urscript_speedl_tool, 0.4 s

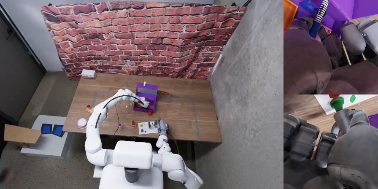R 159 1397 628, -38 83 41, -73 0 -68, 24, tips -58 -148 233, -57 -181 234, -28 -144 134, -8 -148 132, 10 -153 129. L 56 1374 822, 12 73 67, 98 0 -18, 14, tips -63 154 216, -64 177 217, -32 146 134, -10 144 129, 6 152 117. Camera 1440, 2 83 56, 100 -2 0

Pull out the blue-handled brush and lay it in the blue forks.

speedl(in_tool([0.014, -0.002, 0.021, 0.00, 0.00, 0.00]), a=5) # right
rq_move(255) # right
set_thumb([0.000, 0.000, 0.000]) # right
set_index([0.000, 0.000, 0.000]) # right
set_middle([0.000, 0.000, 0.000]) # right
set_ring([0.000, 0.000, 0.000]) # right
set_little([0.000, 0.000, 0.000]) # right
speedl(in_tool([-0.021, 0.001, 0.020, 0.00, 0.00, 0.00]), a=5) # left
rq_move(255) # left
set_thumb([0.000, 0.000, 0.000]) # left
set_index([0.000, 0.000, 0.000]) # left
set_middle([0.000, 0.000, 0.000]) # left
set_ring([0.000, 0.000, 0.000]) # left
set_little([0.000, 0.000, 0.000]) # left
